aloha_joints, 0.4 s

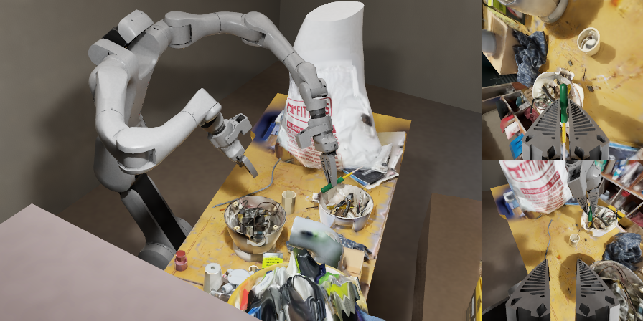R joints 3 -59 -79 -140 120 -57 -45, 380 6 209, 27 42 -87, 83 -55 0, 67. L joints -19 49 112 -83 9 -13 -37, 650 150 121, 36 -31 -88, -54 70 -47, 18. Camera 888 -1465 1308, -28 78 -56, 94 34 0
[-0.325, 0.859, 1.955, -1.450, 0.157, -0.226, -0.647, 0.15, 0.061, -1.035, -1.371, -2.447, 2.098, -0.988, -0.784, 0.56]

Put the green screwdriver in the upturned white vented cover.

[-0.214, 0.752, 1.897, -1.284, 0.203, -0.268, -0.601, 0.00, 0.061, -1.035, -1.371, -2.447, 2.098, -0.988, -0.784, 0.58]
